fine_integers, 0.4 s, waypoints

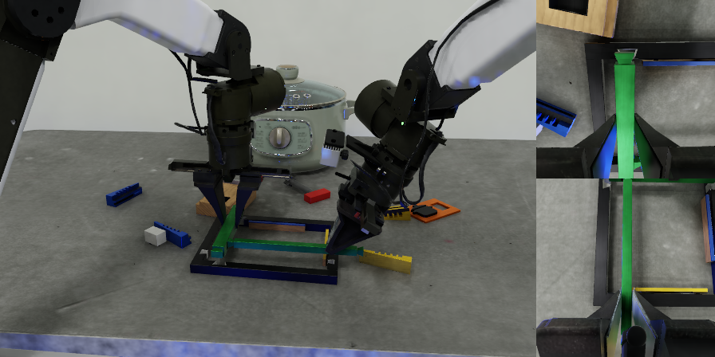R 269 -70 38, 1 50 -87, 100 -5 -1, 10. L 328 76 38, 0 1 -100, -5 -100 -1, 16. Camera -338 -46 368, 93 9 -37, 10 -99 0
26878,-6978,3785,-19783,-18730,-5183,986,32764,7557,3779,-31308,803,7,1581

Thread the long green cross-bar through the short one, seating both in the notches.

26947,-6856,3502,-19886,-18784,-5223,0,32787,7382,3738,-31479,675,25,36
